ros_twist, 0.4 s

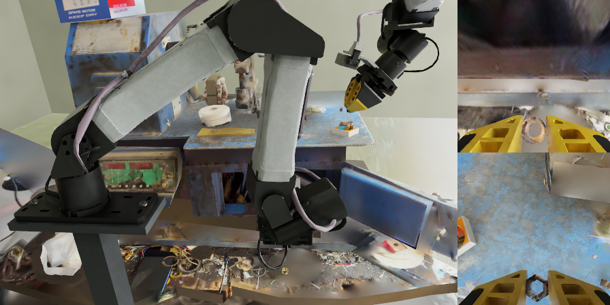R 414 -109 295, -17 70 -70, 97 22 -2, 14. L 228 39 94, 82 5 -57, 4 -100 -3, 16. Camera -409 4 545, 90 19 -40, 17 -98 -9

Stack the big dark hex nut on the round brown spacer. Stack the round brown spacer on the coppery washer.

right_twist: {linear: {x: -0.002, y: -0.011, z: 0.009}, angular: {x: 0.00, y: 0.02, z: -0.01}}
right_gripper: {position: 0.009}
left_twist: {linear: {x: -0.024, y: -0.042, z: 0.114}, angular: {x: -0.01, y: 0.00, z: 0.03}}
left_gripper: {position: 0.011}
